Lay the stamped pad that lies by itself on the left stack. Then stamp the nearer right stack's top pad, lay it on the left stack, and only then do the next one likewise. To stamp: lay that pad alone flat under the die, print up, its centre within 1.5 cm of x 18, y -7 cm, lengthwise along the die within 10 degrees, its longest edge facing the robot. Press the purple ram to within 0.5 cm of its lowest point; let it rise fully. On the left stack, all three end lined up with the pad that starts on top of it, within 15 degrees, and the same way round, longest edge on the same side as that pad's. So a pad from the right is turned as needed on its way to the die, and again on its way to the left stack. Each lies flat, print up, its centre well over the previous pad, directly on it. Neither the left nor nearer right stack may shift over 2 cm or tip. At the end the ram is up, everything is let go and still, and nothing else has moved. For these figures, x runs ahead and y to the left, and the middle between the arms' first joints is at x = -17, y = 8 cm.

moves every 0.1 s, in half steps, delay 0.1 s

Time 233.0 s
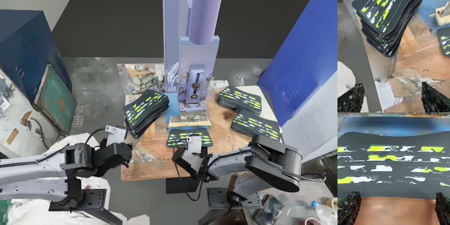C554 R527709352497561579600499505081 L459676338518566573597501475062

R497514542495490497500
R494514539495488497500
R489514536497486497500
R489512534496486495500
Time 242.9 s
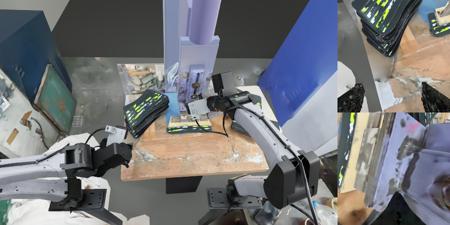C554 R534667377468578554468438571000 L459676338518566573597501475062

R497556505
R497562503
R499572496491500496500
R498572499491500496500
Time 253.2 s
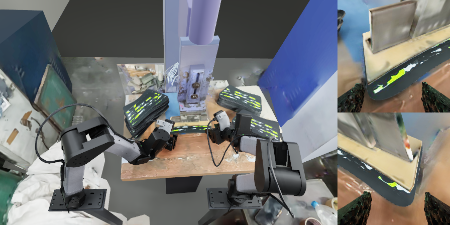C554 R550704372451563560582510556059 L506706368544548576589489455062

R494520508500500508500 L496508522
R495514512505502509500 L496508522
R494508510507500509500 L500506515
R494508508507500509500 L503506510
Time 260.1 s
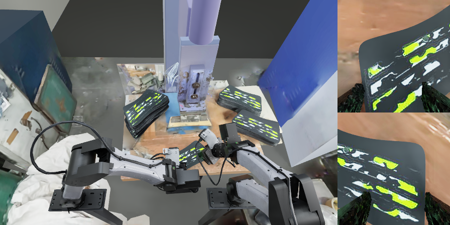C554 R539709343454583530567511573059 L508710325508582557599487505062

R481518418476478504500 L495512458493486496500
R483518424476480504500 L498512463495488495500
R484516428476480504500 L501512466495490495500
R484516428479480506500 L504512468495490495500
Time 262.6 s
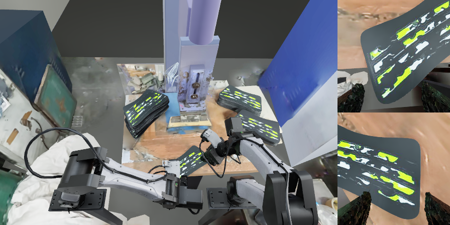C554 R541700340449585514559522578062 L507704311508581557600492497060

R558438523499484480505 L467450501531532529500
R565448517498482478506 L468450503530530527500
R570450520498480478506 L468452503528528525500
R580448528500482477500 L465454501528528527500
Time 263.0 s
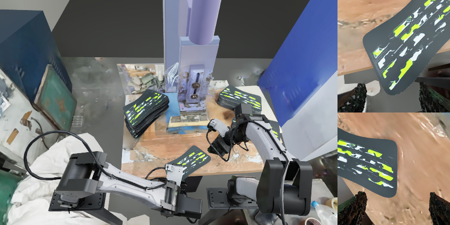C554 R550694345454588510559522578070 L507702309509578562599501484057

R564458522501482481500 L466458505525522522500
R566462519501480481505 L466458503527524524500
R570464520499480480505 L464460504528524525500
R583462529498482478500 L461460501528528527500
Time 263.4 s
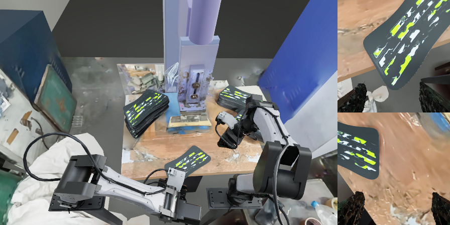C554 R561689351461592505557520579075 L506701307511574566596510473057

R566466521501482481500 L462462504525522524500
R566472519499482480505 L460464505528524525495
R572476519496482478505 L462462504528526527495
R583476529496482478500 L461462502531528529500
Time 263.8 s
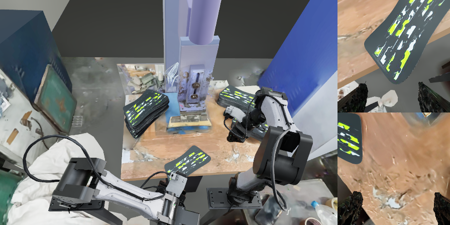C554 R571687356467594502556518581080 L505700305512571570591520464053

R590478531496482476506 L463460502531530529500
R589478529494482477506 L464462504531528529500
R591478529494482477500 L464462504531528529500
R574480519495484481500 L467462507527524524500
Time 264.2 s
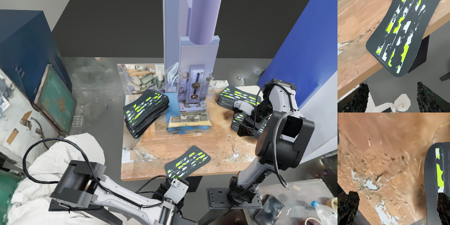C554 R583687362474597498555516582085 L504700303514567573585530456053

R573480517494484479505 L465462508530526525500
R578478518492484477505 L467462507530528527500
R581478523492484477500 L470460504530530527500
R573482517489484476505 L473456501533534528500
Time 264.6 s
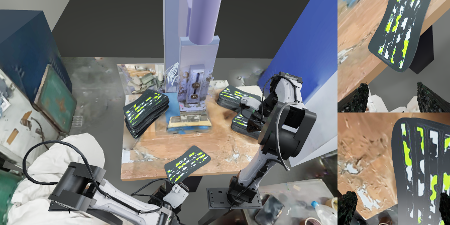C554 R595687369483598495553513584089 L502700301517563576574542448053

R560482506487482475505 L471456500535538530500
R539506498490484480500 L473456501538542531495
R525530493492486486500 L479456500538544531495
R515526494495488489500 L488456503537546529500
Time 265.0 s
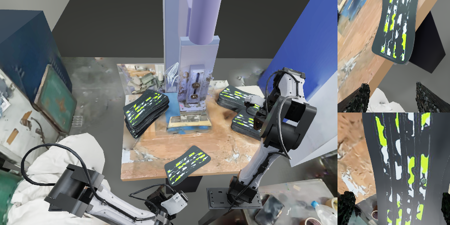C554 R601688370490599490551513585093 L499699299521557579556559442048

R514518498497490490500 L491456505537546529500
R514502504502490491500 L493458506537546527500
R514496504502492491500 L497458505537546527500
R511496501502492491500 L500466506537546527500
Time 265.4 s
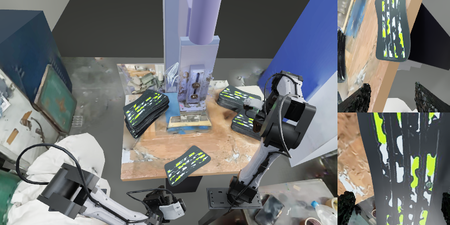C554 R601691369491599489551514585093 L499699299528553580536572440048

R510494499500492492500 L502470508537546527500
R510494499500492494500 L504480507536546525500
R513492501500492494500 L506484507536546523500
R511492501500492494500 L510490506536544523500
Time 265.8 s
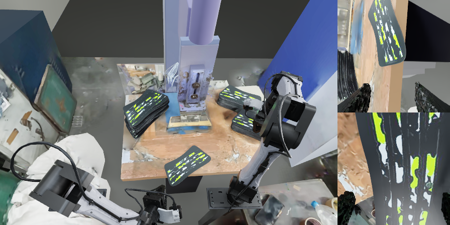C554 R601692369491599489551514585093 L498701300538549578509582444048

R509492502500492494500 L512492505533544522500
R509492502500492494500 L516496506533542520500
R511492501500492494500 L514496506530540517500
R511492501500492494500 L516486504524530510500
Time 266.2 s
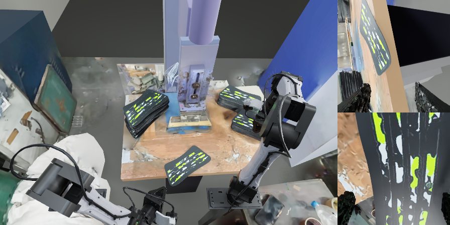C554 R601692369491599489551514585093 L498707300549546574479588458048

R509492502500492494500 L516484506517518501500
R509492502500492494500 L514486504512512497500
R509492502500492494500 L507496509508506498500
R511492501500492494500 L497506511508504500500
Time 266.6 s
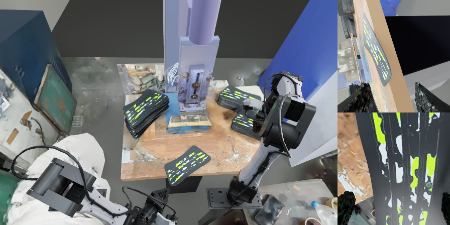C554 R601692369491599489551514585093 L501706300555543572475590465048

R511492501500492494500 L495512512507502502500
R509492502500492494500 L491516511507502502500
R509492502500492494500 L491514511505502503500
R509492502500494494500 L490508509
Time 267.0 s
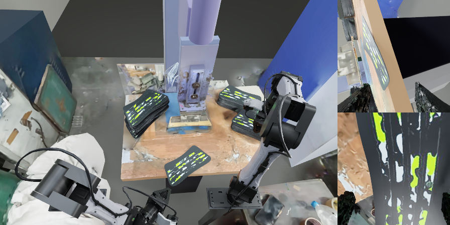C554 R602692369492599489550514586093 L502708300555542572473591467048

R509492502501494496500 L490502509
R507492502501494496500 L490500509
R507492502501494496500 L488502510
R507492502501494496500 L486502510
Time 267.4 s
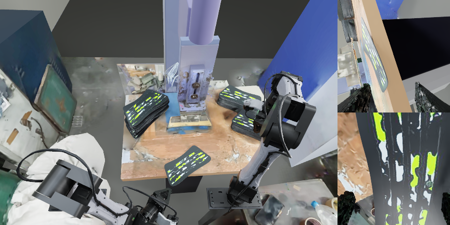C554 R602692369492599488550514586093 L503708300556542571473591467048

R507492502501494496500 L486502508
R507492502501494496500 L484502509
R507492502501496496500 L484502509
R507492502503496495500 L484502509
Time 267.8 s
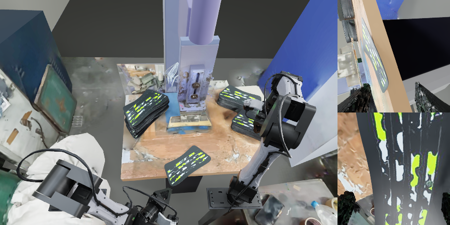C554 R602692369492599488549514586093 L503708300556542571473591467048

R507492502503496495500 L484502509
R507492502 L484502509
R505492503 L488500508
R505492503 L495496505
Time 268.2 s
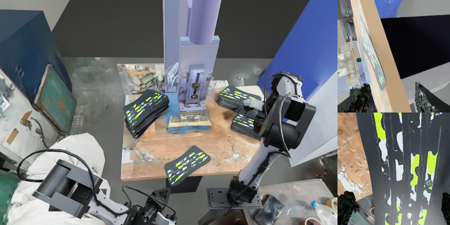C554 R602692369493599488549514586093 L501709301555543571472590468048

R505492503 L499492502
R505492503 L501492502
R503492503 L499492502
R503492503 L501492502
R503492503 L501492502
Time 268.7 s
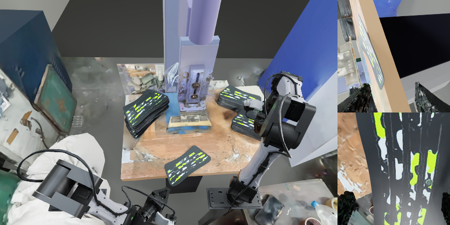C554 R602692369494599488548514587093 L501710301555543571471590468048

R503492503 L501492502
R503492503 L501492502
R502492501 L501492502
R501492504 L501492502
R501492504 L501492502
R501492502 L501492502
R501492502 L501492502
R501492502 L508498514
R501492502 L517502524
R501492502 L522504533
R501492502 L527510530
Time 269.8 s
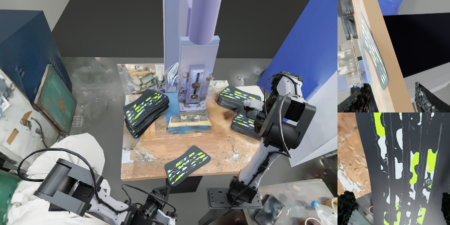C554 R603692369494599488548513587093 L502708305554541574475591468048

R501492502 L528516525499506502500
R501492502 L531520521497510505500
R501494502 L533520520497510505494
R501494502 L534520518497510505494
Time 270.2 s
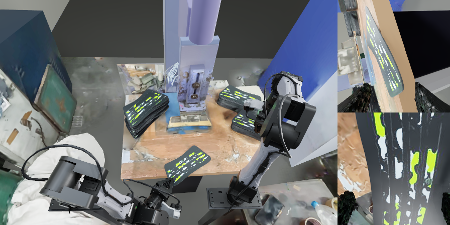C554 R603692369494599488548513587093 L505708311553539575476592469047

R501494502 L532520512497510503500
R501494502 L533516507495510504500
R501494502 L528510494494510500485
R501494502 L522508483494510500485
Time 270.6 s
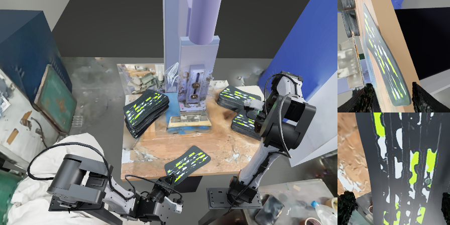C554 R603692369494599488548513587093 L507709315553540575473592470035

R501494502 L519500480494510500483
R501496502 L517492481494508500490
R501496502 L519476484494508500490
R501496502 L519460484494508500494
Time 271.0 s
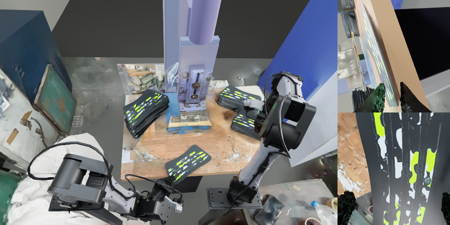C554 R603691369494599488548513587093 L507709315553541575472591470016

R501496502 L522448488495508497493
R501496502 L524448489495506497500
R501496502 L523456492494506502500
R501496502 L523458494494508502500
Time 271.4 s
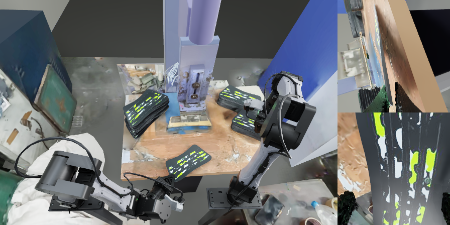C554 R603691369494599489548513587093 L508701315554539575474592470008

L521454494494508502492
L520452497494508502492
L519440495495508504500
L511444489494510510500
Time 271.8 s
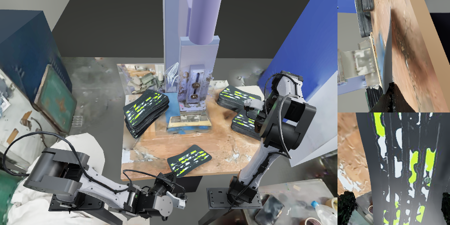C554 R603691369494599489548512587093 L509693316555538574477592469001

L507434490496508507500
L506424492495504505500
L482424503495502504500
L460428511495500505500
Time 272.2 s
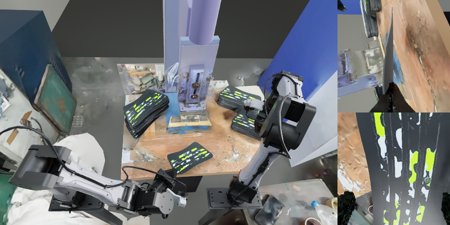C554 R603691369494599489548512587093 L509682316555539574475592470001

L437438522495498504500
L430448526495498504500
L426464527496498507500
L447490517495502512500
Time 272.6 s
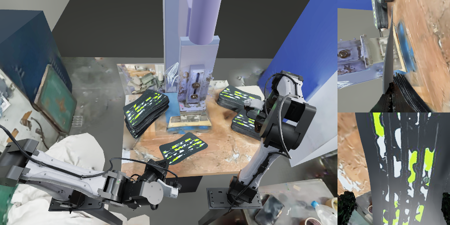C554 R603691369495599489548512587093 L499669321553537576480593469001

L447494519495504512500
L444494522495504512500
L431484528494504510500
L447484519496506507500
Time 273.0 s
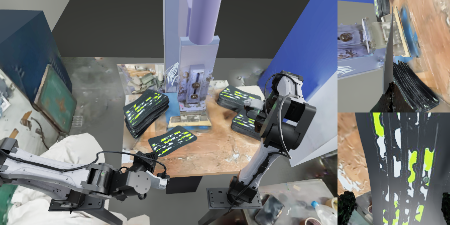C554 R603691369495599489548512587093 L491666326550538578479592468001

L450488520496506509500
L449494525495506512500
L444490530495506512500
L449484539494506510500
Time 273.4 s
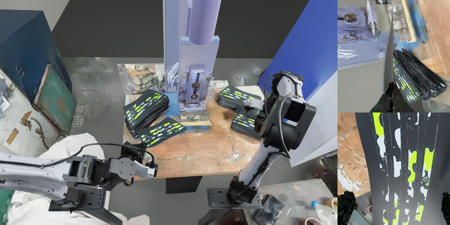C554 R603691369495599489548512587093 L481660332548538579481593467001

L456486543494508510500
L470494535494510510500
L479492537494512508500
L485486544493514506500
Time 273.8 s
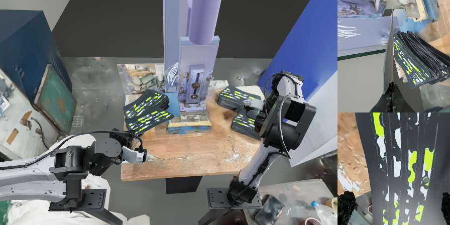C554 R603691369495599489548512587093 L470657343542539582481592466001

L482480555495514504500
L499474534496518499500
L511462532498520494500
L516450543501520489500
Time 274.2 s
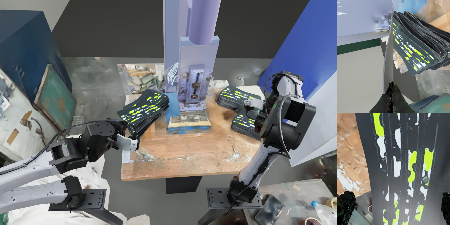C554 R603691369495599489548512587093 L462659352535545582477589462001

L507446562503516489500
L517452547503516489500
L527450546505518488500
L531448554506518486500
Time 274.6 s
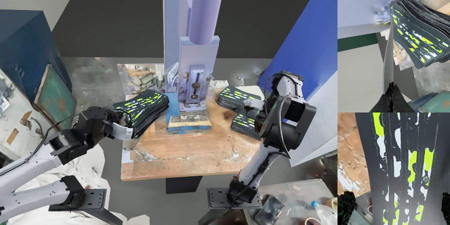C554 R603691369495599489548512587093 L458657362534547582476588459001

L527448553506514486500
L531458552508514485500
L541466543509518487500
L541468534509516487500
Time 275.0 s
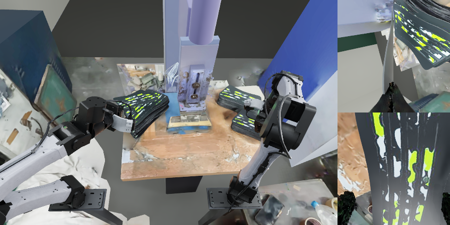C554 R603691369495599489548512587093 L457657369533548581477588458001

L540472526511516487500
L543470519512514484500
L542478517511514487500
L537490515507512488500
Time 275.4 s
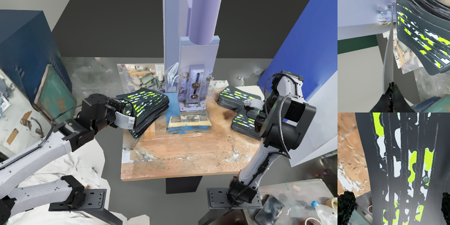C554 R603691369495599489548512587093 L459657373535546582478589460001

L536498511506512490500
L533504507504512491500
L533506507504512491500
L533506507504512491500
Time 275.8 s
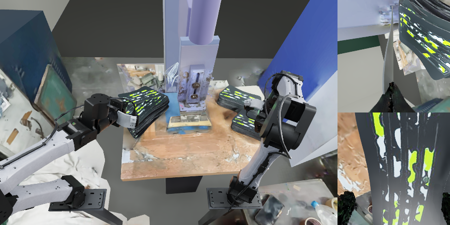C554 R603691369495599489548512587093 L460659374535545582479589460001

L533498505504512491500
L530494502504512491500
L529490500504512491500
L529490500502512493500
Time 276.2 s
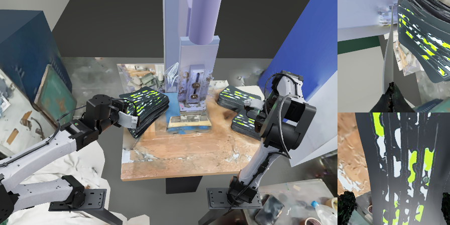C554 R603691369495599489548512587093 L461660375535544582479590461001

L529492498502512493500
L527492499502512493500
L525492501502512493500
L525492501502512493500
L527492499502512493500
L527492499502512493500
L527492499502512493500
L527492499502512493500
L527492499502512493500
L527492499502512493500
L523492500502510493500
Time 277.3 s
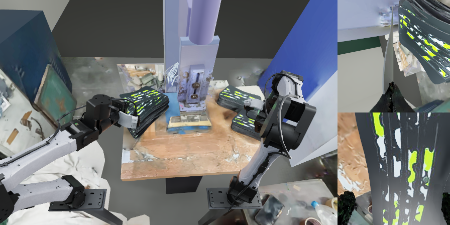C554 R603691369495599489548512587093 L461660375537544582479590461001

L516494500501508496500
L510496499
L506496500
L506496500
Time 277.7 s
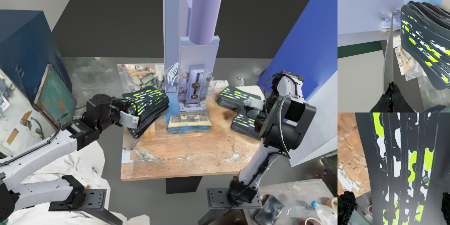C554 R603691369495599489548512587093 L463660375540543581480590462001

L504496501
L504496501
L504496501
L504496501
L504496501
L504496501
L501508504
L496520509
L494532508499504498500
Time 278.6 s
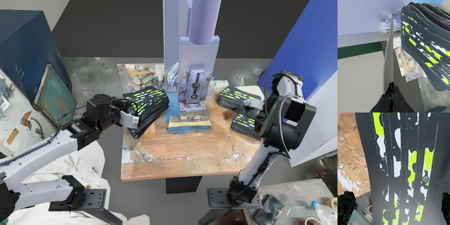C554 R603691369495599489548512587093 L464660375541542581480591463001

L491540507
L493538506
L497536503
L496536499504504499514
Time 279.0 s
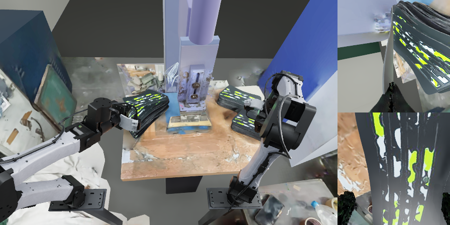C554 R603691369495599489548512587093 L462667376541544580479590462001

L492540494504504499507
L490550488502502499505
L492546488
L496540493496500501507
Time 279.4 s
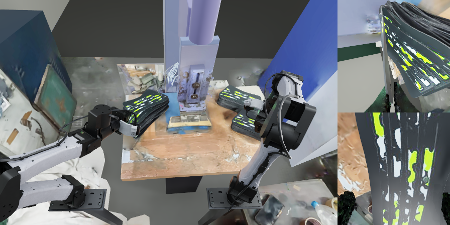C554 R603691369495599489548512587093 L461675374542544579478590462007

L499536496489500505506
L502530499480500510510
L499526498473500514507
L498514494476500511506
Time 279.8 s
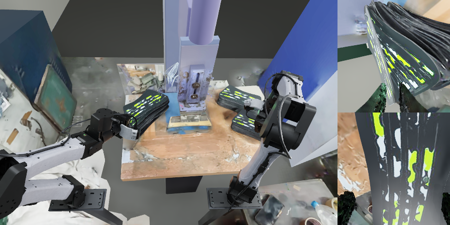C554 R603691369495599489548512587093 L460682373540551576474586456019

L494504487483500507500
L486508471487500504500
L481504460490500503500
L476492453494500500500
